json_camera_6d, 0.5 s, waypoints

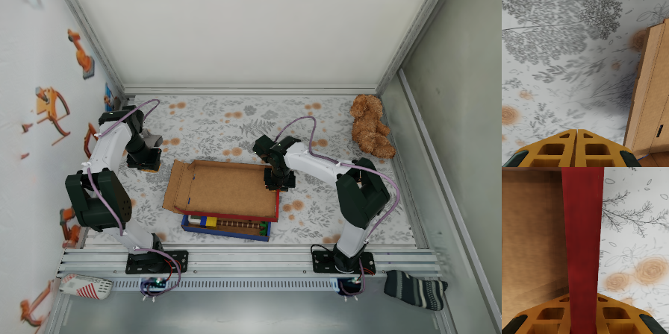R 95 77 962, 2 50 87, 100 6 -6, 8. L -330 9 930, 11 54 84, 99 1 -14, 0. Camera 946, 0 -50 -87
{"right": {"position": [0.095, 0.077, 0.962], "rotation": [0.084, -0.865, 0.495, 0.996, 0.063, -0.059], "gripper": 0.008}, "left": {"position": [-0.330, 0.009, 0.930], "rotation": [0.085, -0.843, 0.531, 0.990, 0.011, -0.141], "gripper": 0.000}}

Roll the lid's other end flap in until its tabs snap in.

{"right": {"position": [0.092, 0.078, 0.961], "rotation": [0.120, -0.856, 0.502, 0.993, 0.102, -0.062], "gripper": 0.000}, "left": {"position": [-0.325, 0.037, 0.956], "rotation": [0.117, -0.863, 0.491, 0.955, -0.037, -0.293], "gripper": 0.000}}
